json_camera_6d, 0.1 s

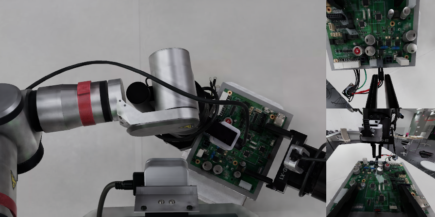R 197 84 1009, -87 -36 34, 43 -89 13, 87. L 54 32 1009, 16 24 96, -47 87 -14, 12. Camera 1175, 0 -15 -99
{"right": {"position": [0.197, 0.084, 1.009], "rotation": [-0.258, -0.258, -0.931, 0.428, -0.895, 0.130], "gripper": 0.087}, "left": {"position": [0.054, 0.032, 1.009], "rotation": [0.867, 0.428, -0.256, -0.472, 0.870, -0.143], "gripper": 0.012}}

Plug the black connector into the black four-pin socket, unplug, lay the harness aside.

{"right": {"position": [0.200, 0.087, 1.017], "rotation": [-0.281, -0.270, -0.921, 0.432, -0.892, 0.130], "gripper": 0.087}, "left": {"position": [0.060, 0.035, 1.009], "rotation": [0.868, 0.425, -0.258, -0.470, 0.871, -0.143], "gripper": 0.000}}
